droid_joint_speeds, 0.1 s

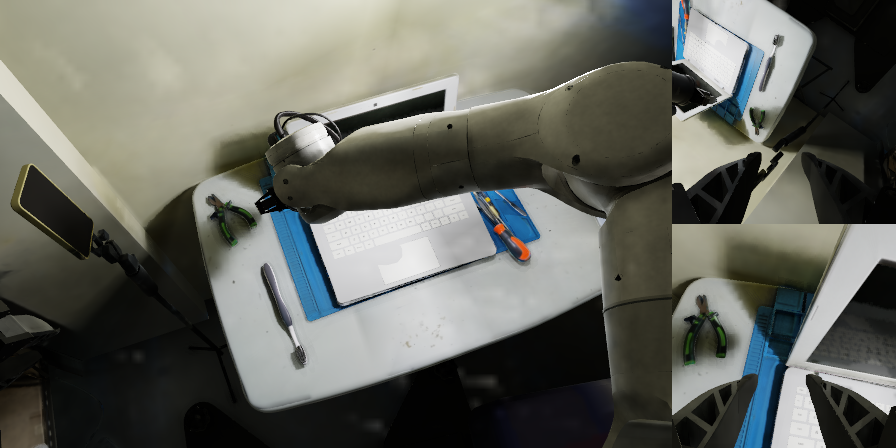R joints 5 -69 -32 -88 140 18 -48, 511 -45 130, 44 4 -90, 24 -97 7, 42. L joints -36 16 14 -133 -11 -28 -83, 300 268 352, 32 -33 -89, -46 77 -45, 34. Camera 116 6 860, 40 -12 -91, -28 -96 0

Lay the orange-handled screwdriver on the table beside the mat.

[0.48, 0.79, -0.73, -0.14, -0.76, 0.12, 0.79, 0.48, 0.00, 0.00, 0.00, 0.00, 0.00, 0.00, 0.00, 0.58]
